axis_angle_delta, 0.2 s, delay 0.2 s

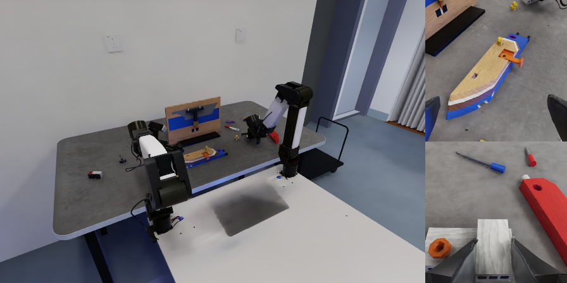R 331 -382 40, 64 -59 -49, -59 -79 18, 26. L 208 164 172, 44 -76 -48, -86 -50 0, 88. Camera -577 430 666, 75 -43 -49, -50 -87 0

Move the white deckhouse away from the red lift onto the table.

right position: 0.0 -0.1 0.1; rotation: -0.38 -0.15 -0.91 0.6; gripper: 3.8
left rotation: 0.10 0.98 -0.15 0.1; gripper: 8.8
